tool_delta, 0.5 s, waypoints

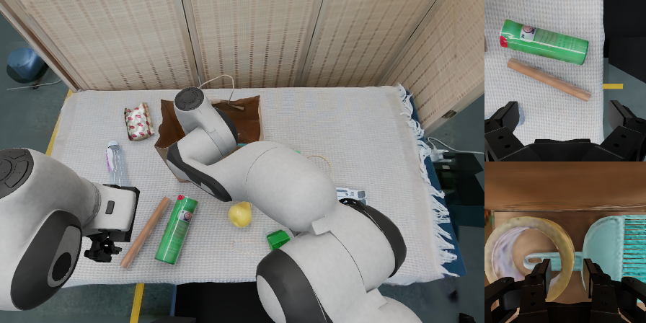R -121 822 409, 0 99 10, 100 0 2, 32. L -267 594 104, -1 100 0, -4 0 -100, 85. Camera 903, 0 91 40, 100 0 0

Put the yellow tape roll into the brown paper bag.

R505500449500500500499
